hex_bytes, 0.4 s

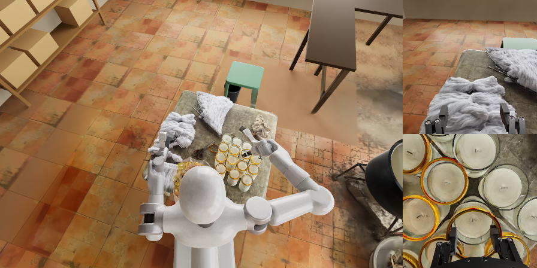R 287 1254 547, -16 94 29, 90 1 44, 45. L -223 1212 676, 14 24 96, 99 -2 -14, 71. Camera 1454, -1 87 49, 100 1 0

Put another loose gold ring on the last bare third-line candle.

7FE8018837FF8108013A3800800800800800800000
